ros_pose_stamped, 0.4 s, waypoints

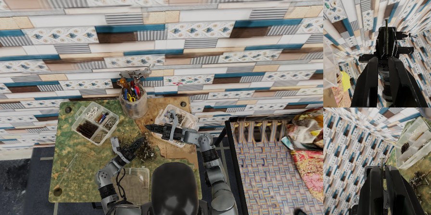R 336 83 183, 30 95 -5, 44 -18 -88, 5. L 296 107 157, 60 -72 35, -43 8 90, 12. Camera -38 52 1095, 45 -2 -89, -3 -100 1
right_pose: {position: {x: 0.3357, y: 0.0833, z: 0.1834}, orientation: {x: -0.722, y: -0.070, z: -0.266, w: 0.635}}
right_gripper: {position: 0.0048}
left_pose: {position: {x: 0.2956, y: 0.1067, z: 0.1574}, orientation: {x: 0.560, y: 0.115, z: 0.384, w: 0.725}}
left_gripper: {position: 0.0117}

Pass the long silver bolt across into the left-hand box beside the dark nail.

right_pose: {position: {x: 0.3364, y: 0.0834, z: 0.1851}, orientation: {x: -0.721, y: -0.069, z: -0.266, w: 0.636}}
right_gripper: {position: 0.0000}
left_pose: {position: {x: 0.2899, y: 0.0945, z: 0.1602}, orientation: {x: 0.532, y: 0.123, z: 0.375, w: 0.750}}
left_gripper: {position: 0.0120}
